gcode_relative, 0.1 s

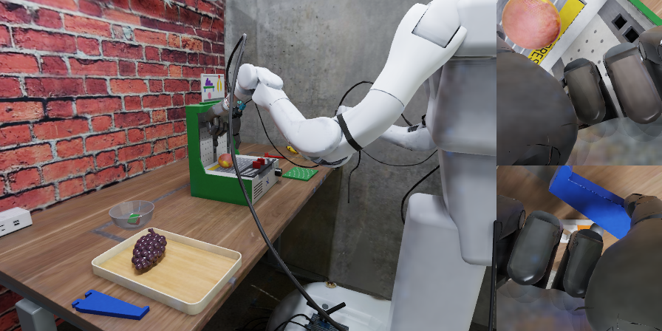R 413 -494 56, 38 3 -93, -10 100 0, 30, tips -19 -137 247, -18 -176 248, -3 -137 150, 18 -140 143, 34 -152 127. L 602 85 183, 0 -1 -100, 100 2 0, 75, tips -55 124 240, -56 211 239, -19 146 142, 0 150 131, 19 159 122. Camera 42 970 418, 45 -85 -28, -88 -47 0

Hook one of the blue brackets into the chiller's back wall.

T1 G91 G1 X-0.7 Y6.9 Z2.6 A3.5 B2.3 C1.8 S0.0
T2 G91 G1 X-2.3 Y1.1 Z4.3 A-3.5 B-1.3 C0.0 S78.0
